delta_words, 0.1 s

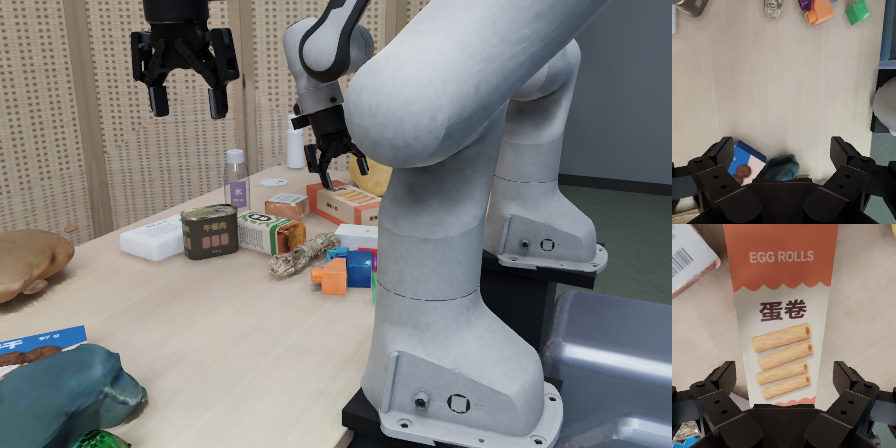R 23 332 1226, 30 95 -10, 82 -21 53, 85. L -184 115 746, 4 100 -1, 89 -4 -46, 85. Camera 424, 0 33 94, 100 0 0

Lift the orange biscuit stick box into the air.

R left 2 down 26 away 1 tipright 1 open 1
